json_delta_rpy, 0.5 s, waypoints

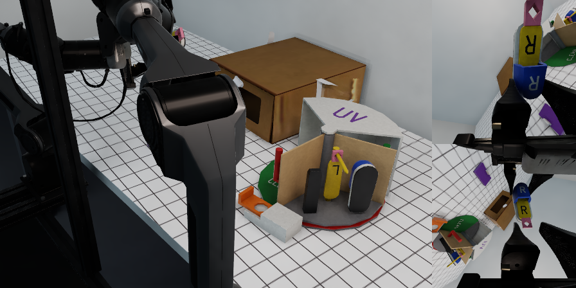R 208 110 358, 67 52 -53, 20 56 80, 42. L 235 209 286, 98 -17 -14, -21 -55 -81, 46. Camera -207 -587 626, 51 68 -53, 80 -60 0

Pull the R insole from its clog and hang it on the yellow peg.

{"right": {"position": {"x": 19.5, "y": 9.1, "z": -1.5}, "rotation": {"roll": -1.9, "pitch": -4.1, "yaw": -0.9}, "grip": 0.41}, "left": {"rotation": {"roll": 0.0, "pitch": 0.0, "yaw": 0.1}, "grip": 0.00}}
